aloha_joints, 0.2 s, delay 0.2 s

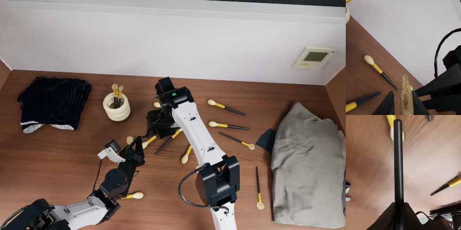R joints 27 131 128 -80 -30 87, 380 35 159, -15 49 -86, -86 -49 -13, 6. L joints -38 89 19 65 -26 -55, 350 79 173, 98 -19 -7, -5 -60 80, 15. Camera 65 -45 903, 47 0 -88, 5 -100 2
[-0.659, 1.553, 0.337, 1.140, -0.457, -0.962, 0.17, 0.464, 2.290, 2.226, -1.400, -0.526, 1.510, 0.07]

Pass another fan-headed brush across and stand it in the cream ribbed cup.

[-0.643, 1.543, 0.337, 1.133, -0.433, -0.966, 0.00, 0.456, 2.284, 2.228, -1.411, -0.524, 1.501, 0.37]
